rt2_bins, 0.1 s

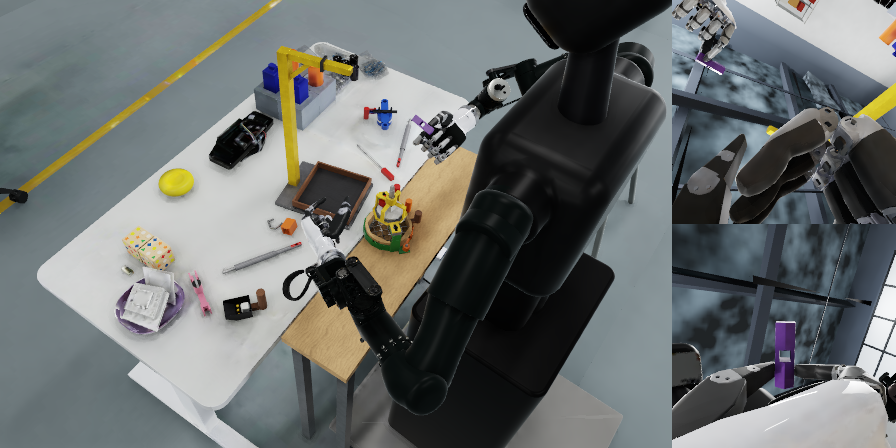R 287 -52 330, 9 68 72, 21 70 -68, 14, tips -15 126 190, -16 169 200, -26 128 150, -48 134 143, -69 139 137. L 360 169 233, 37 -86 35, 85 15 -51, 59, tips 57 116 194, 59 196 201, 60 135 146, 80 139 136, 101 145 128. Camera -145 775 1143, 40 -48 -78, -77 -64 0

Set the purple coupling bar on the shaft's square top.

0 126 129 127 119 117 132 255 128 128 128 128 128 128 128 128 128 128 128 128 128 128 128 128 128 128 128 128 128 84 128 128 128 128 128 128 128 128 128 128 128 128 128 128 128
